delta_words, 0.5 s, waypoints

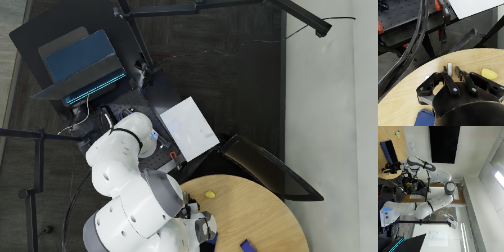R -24 1064 -254, -7 87 49, 99 0 14, 33. Camera 1067, -1 99 12, 100 1 0

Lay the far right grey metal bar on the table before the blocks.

R right 10 up 40 away 20 tipnear 3 ccw 5 tipright 1 open 1
